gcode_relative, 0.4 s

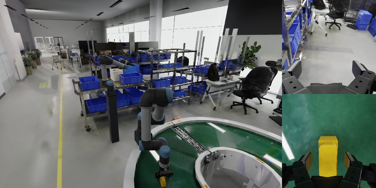R -66 -1056 47, 0 0 -100, -94 33 0, 56. L 546 830 568, 90 -11 -43, -5 -99 15, 85. Camera -584 -1697 1084, 42 83 -37, 89 -45 0

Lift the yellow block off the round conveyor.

T1 G91 G1 X0.0 Y0.7 Z-6.0 A0.0 B0.0 C0.0 S55.4
T2 G91 G1 X0.0 Y0.0 Z0.0 A0.0 B0.0 C0.0 S84.5
